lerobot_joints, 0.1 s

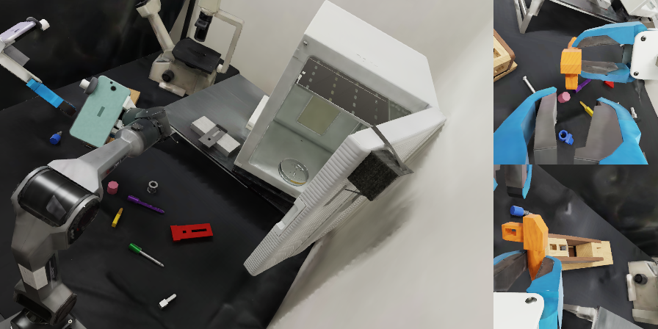R joints 11 89 -77 53 61 5, 386 -14 211, 34 74 -58, 71 20 67, 21. L joints -8 69 -70 -39 57 143, 311 43 236, 54 -65 -54, -33 -75 57, 37. Camera -174 -509 867, 74 13 -66, 47 -80 37
{"right_j1.pos": 11.2, "right_j2.pos": 89.2, "right_j3.pos": -76.5, "right_j4.pos": 53.2, "right_j5.pos": 60.5, "right_j6.pos": 4.7, "right_grip.pos": 14, "left_j1.pos": -7.7, "left_j2.pos": 69.0, "left_j3.pos": -70.3, "left_j4.pos": -38.6, "left_j5.pos": 57.4, "left_j6.pos": 142.8, "left_grip.pos": 25}

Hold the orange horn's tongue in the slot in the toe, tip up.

{"right_j1.pos": 11.2, "right_j2.pos": 89.2, "right_j3.pos": -76.5, "right_j4.pos": 53.2, "right_j5.pos": 60.5, "right_j6.pos": 4.7, "right_grip.pos": 4, "left_j1.pos": -7.6, "left_j2.pos": 69.3, "left_j3.pos": -70.0, "left_j4.pos": -39.2, "left_j5.pos": 57.5, "left_j6.pos": 143.1, "left_grip.pos": 26}
